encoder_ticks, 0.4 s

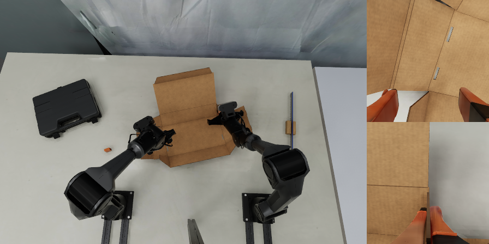R joints 19 111 -43 0 -25 5, 416 -138 55, 72 28 -63, 31 -95 -7, 2. L joints -34 94 -56 1 54 -69, 238 124 104, 6 -6 -100, 52 -85 8, 64. Camera 60 22 971, 31 0 -95, 2 -100 0
2269,3312,1563,2043,1764,2109,2,1656,3123,1409,2064,2658,1265,64

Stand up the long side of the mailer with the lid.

2269,3318,1596,2041,1691,2108,0,1796,3136,1366,1977,2634,1234,65
